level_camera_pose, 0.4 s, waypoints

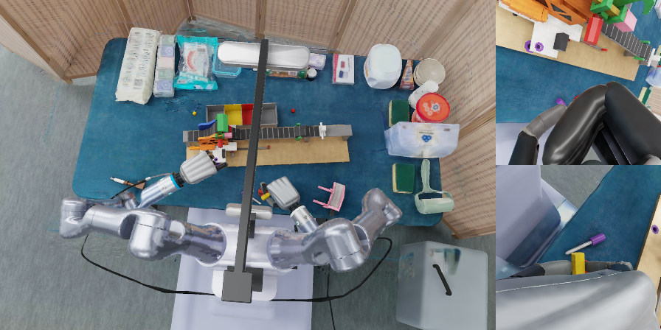R 66 1239 258, -56 82 -5, -47 -28 83, 16, tips -10 102 113, -23 124 133, -28 81 85, -45 82 78, -63 85 73. L -95 1143 335, 59 78 20, 73 -62 28, 30, tips -4 91 121, 14 122 147, 16 84 79, 34 89 74, 51 87 66. Camera 1304, 0 96 29, 100 0 0
R516810315444582495453472583016t500500500i500500500m500500500r500500500l500500500 L476786334559578520573438528030t500500500i500500500m500500500r500500500l500500500

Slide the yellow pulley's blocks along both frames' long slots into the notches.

R508805322434573483452475584000 L483790334559579520573438530035
